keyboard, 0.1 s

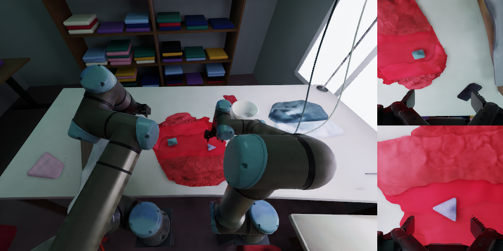R 168 820 578, -2 100 2, -100 -2 -4, 87. L -233 492 489, -1 89 47, -100 -1 0, 88. Camera 909, 0 76 65, 100 0 0

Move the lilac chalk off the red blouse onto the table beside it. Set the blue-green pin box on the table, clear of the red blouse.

-
